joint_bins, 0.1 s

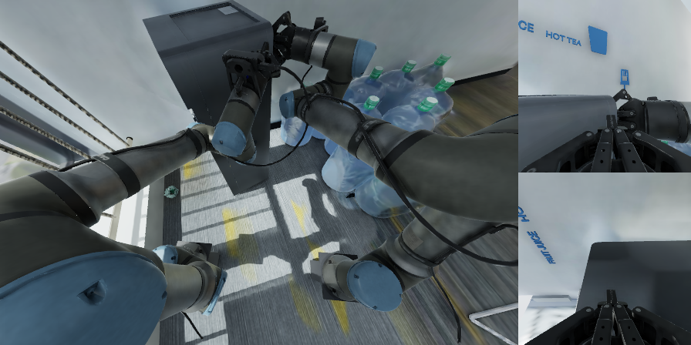R joints -64 -112 -86 18 125 91, 664 29 854, 50 87 -1, -1 0 -100, 0. L joints -108 -96 -113 41 94 0, 560 17 863, 94 -24 23, -25 -97 0, 0. Camera 53 -8 1061, 48 7 -87, 7 -100 -4

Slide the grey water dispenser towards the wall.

128 128 129 126 128 127 0 129 129 128 127 127 127 0
